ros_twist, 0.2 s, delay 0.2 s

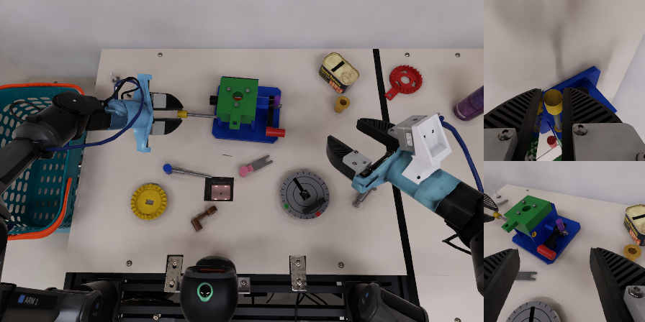R 309 -217 193, 70 55 -44, 52 -83 -20, 68. L 411 138 68, 38 -54 -75, 85 -11 51, 18. Camera 109 -27 685, 29 1 -96, 1 -100 -1

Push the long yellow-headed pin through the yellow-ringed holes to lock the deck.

right_twist: {linear: {x: 0.000, y: 0.000, z: 0.000}, angular: {x: 0.00, y: 0.00, z: 0.00}}
right_gripper: {position: 0.069}
left_twist: {linear: {x: -0.003, y: -0.025, z: -0.001}, angular: {x: 0.00, y: 0.00, z: 0.00}}
left_gripper: {position: 0.000}
